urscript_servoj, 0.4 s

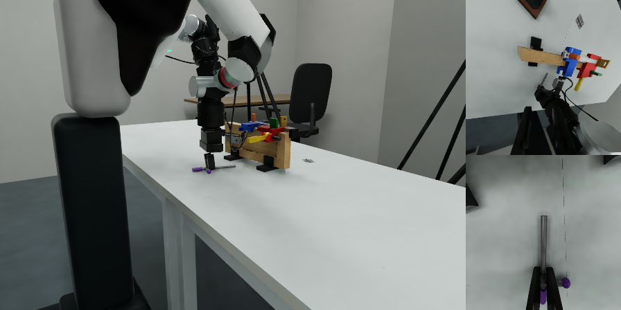R joints -71 -11 84 -78 -47 73 13, 194 60 14, 15 -3 -99, -14 -99 1, 7. L joints -36 74 -23 -128 79 71 15, 282 179 234, 26 -34 -90, 36 -83 42, 27. Camera -296 -916 328, 49 83 -25, 86 -51 0
servoj([-1.2423, -0.1978, 1.4619, -1.3636, -0.8239, 1.2826, 0.2292]) # right
rq_move(217) # right
servoj([-0.6365, 1.2937, -0.4081, -2.2329, 1.3784, 1.2315, 0.2622]) # left
rq_move(118) # left

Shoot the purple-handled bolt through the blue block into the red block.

servoj([-1.2486, -0.2090, 1.4597, -1.3878, -0.8285, 1.3032, 0.2371]) # right
rq_move(255) # right
rq_move(119) # left
